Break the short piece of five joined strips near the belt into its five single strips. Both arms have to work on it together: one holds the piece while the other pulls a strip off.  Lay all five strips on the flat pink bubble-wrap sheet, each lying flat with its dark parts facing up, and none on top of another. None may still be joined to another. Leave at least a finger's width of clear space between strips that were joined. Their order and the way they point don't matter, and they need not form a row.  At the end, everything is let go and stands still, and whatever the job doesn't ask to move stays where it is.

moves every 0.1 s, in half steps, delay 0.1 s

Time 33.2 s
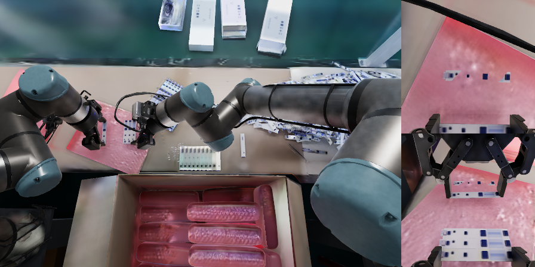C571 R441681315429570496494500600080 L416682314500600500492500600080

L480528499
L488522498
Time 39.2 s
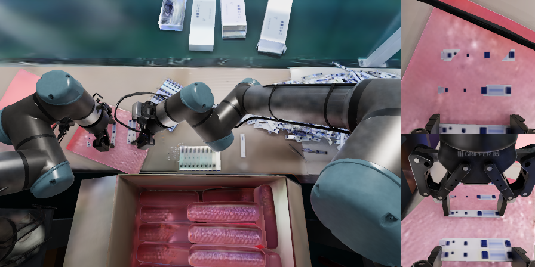C571 R441681315429571496494500600080 L424685314500600500495500600080

L496502499
hold
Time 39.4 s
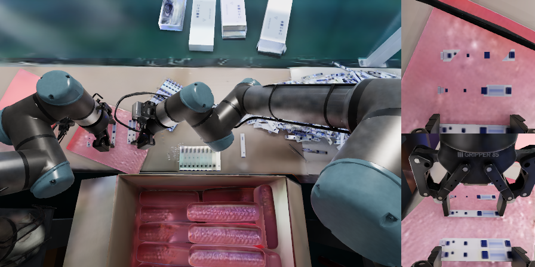C571 R441681315429571496494500600080 L423686314500600500495500600080

hold
hold
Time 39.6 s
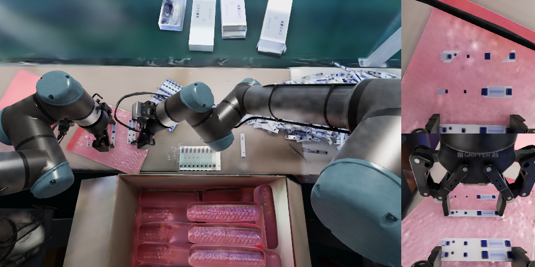C571 R441681315429571496494500600080 L423686314500600500495500600080

hold
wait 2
L502498501500500500514
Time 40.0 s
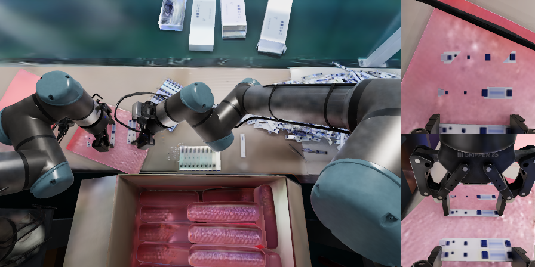C571 R441681315429571496494500600080 L423686314500600500495500600080

L502498501500500500508
L504482501500500500508
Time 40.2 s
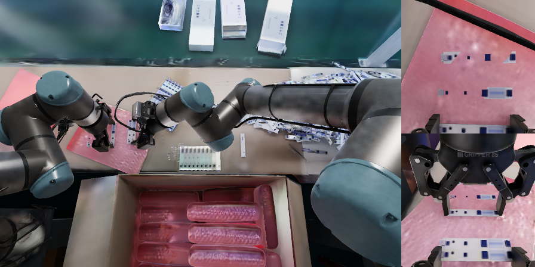C571 R441681315429571496494500600080 L423686314500600500495500600080

L506466502500500500508
L529452503
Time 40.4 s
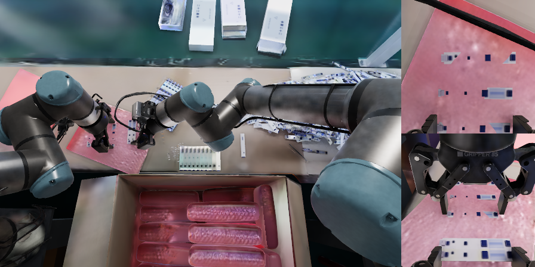C571 R441681315429571496494500600080 L423685314500600500495500600086

L551442504
L571456505
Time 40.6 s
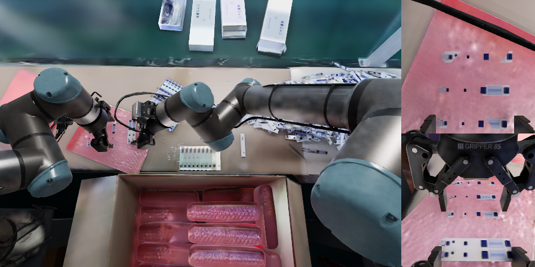C571 R441681315429571496494500600080 L424683314500600500495500600087

L581470506
L577492505
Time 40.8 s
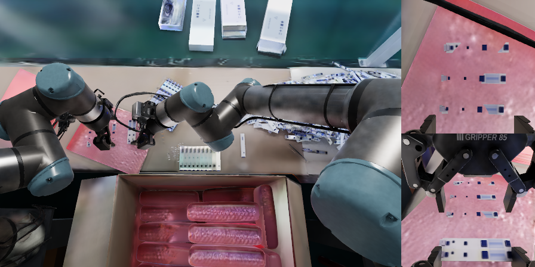C571 R441681315429571496494500600080 L428680314500600500495500600087

L567510504
L550518503
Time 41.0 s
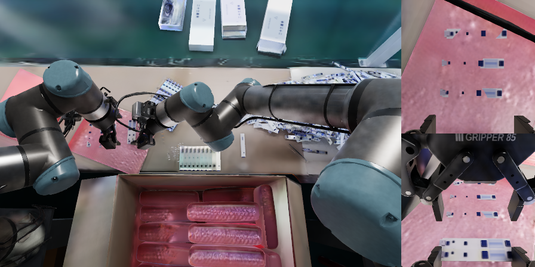C571 R441681315429571496494500600080 L432678315500600500495500600087

L536522501
L523516501
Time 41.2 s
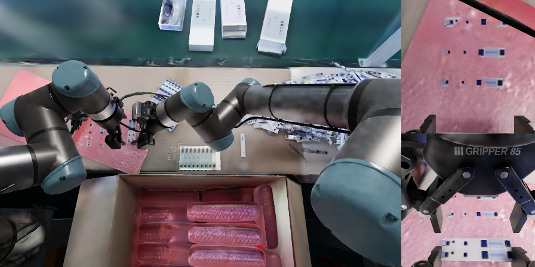C571 R441681315429571496494500600080 L436679315500600500495500600087

L513512500
L508508499
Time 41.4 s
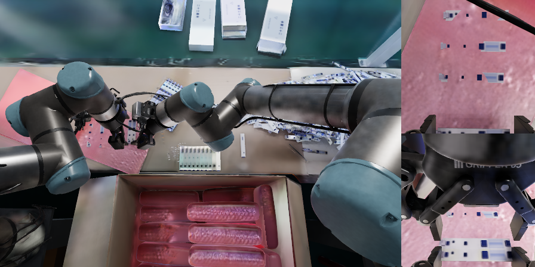C571 R441681315429571496494500600080 L437680315500600500495500600087

L506504500
L504502501
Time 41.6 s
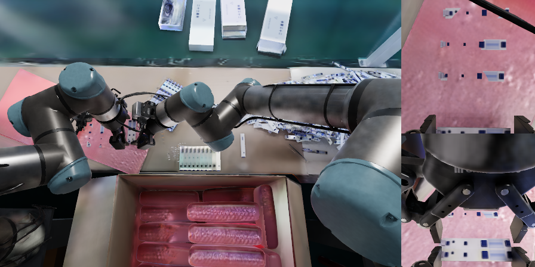C571 R441681315429571496494500600080 L437681315500600500495500600087

L503502500
hold
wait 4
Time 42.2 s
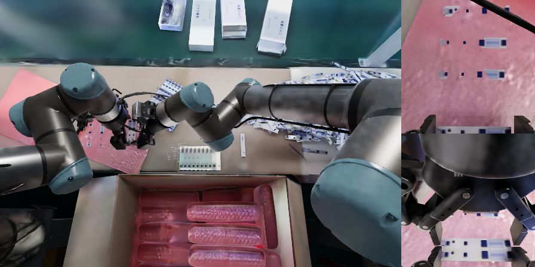C571 R441681315429571496494500600080 L438681315500600500495500600087

L500500500500500500482
L500500500500500500482
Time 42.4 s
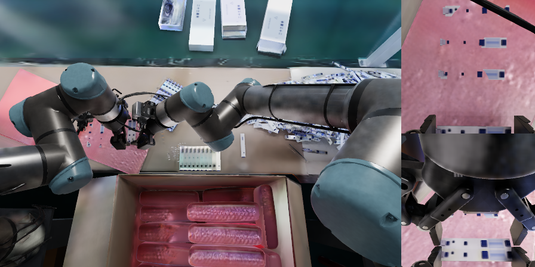C571 R441681315429571496494500600080 L438681315500600500495500600087

L500500500500500500482
L497500500
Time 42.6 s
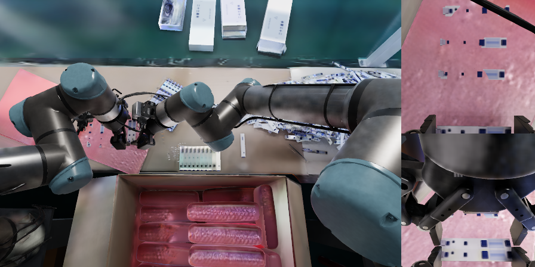C571 R441681315429571496494500600080 L438681315500600500495500600083

L490500499500500500491
L484500500500500500491
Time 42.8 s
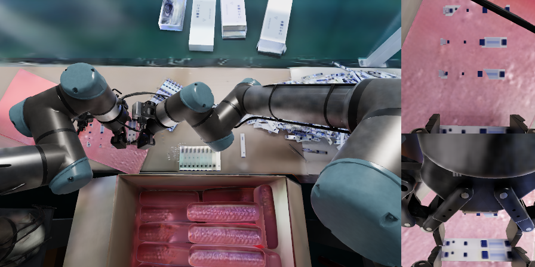C571 R441681315429571496494500600080 L438681315500600500495500600080

L473500495500500500491
L461500491
R504506495 L464514490
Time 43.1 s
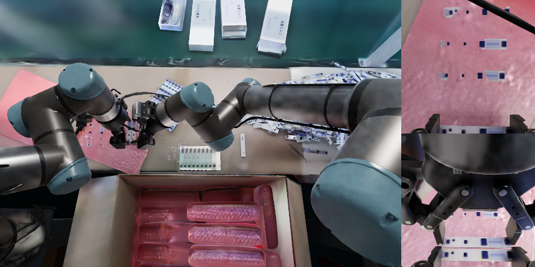C571 R441681315429570496494500600080 L437681315500600500495500600080

R509510492 L472528490
R512516489 L484530494
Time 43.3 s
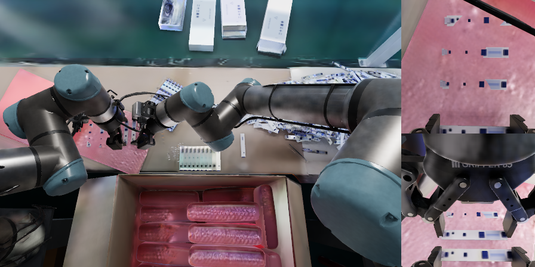C571 R441681315429570496494500600080 L434682314500600499495500600080

R513520487 L491530495
R511518491 L494524498
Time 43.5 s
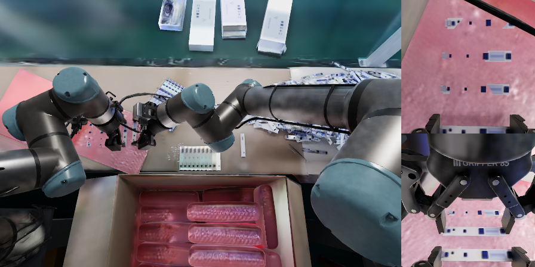C571 R442681314429570496494500600080 L433683313500600500495500600080

R508518494 L496516499
R505514497 L497510500
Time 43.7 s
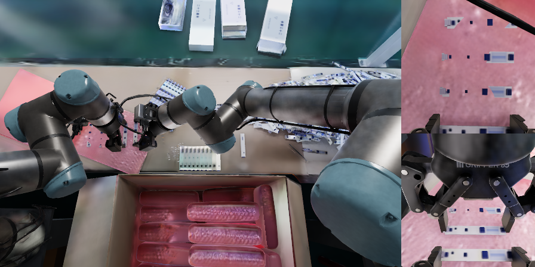C571 R442682314429570496494500600080 L433685313500600500495500600080

R504510498 L498506499
R501508498
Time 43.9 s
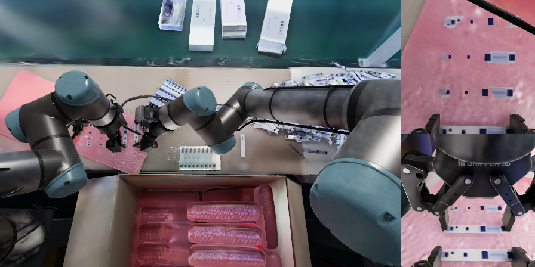C571 R442683313429570496494500600080 L433686313500600500495500600080

R501506498
R500504500
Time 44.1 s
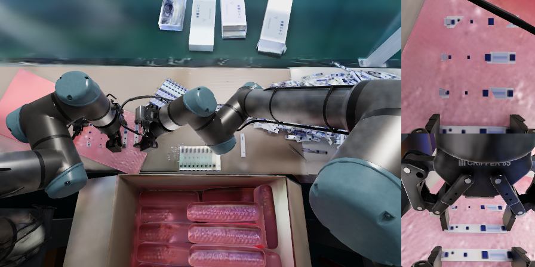C571 R443683313429570496494500600080 L433686313500600500495500600080

hold
hold
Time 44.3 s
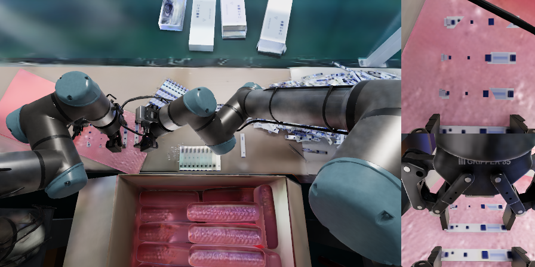C571 R443684313429570496494500600080 L433686313500600500495500600080

hold
hold
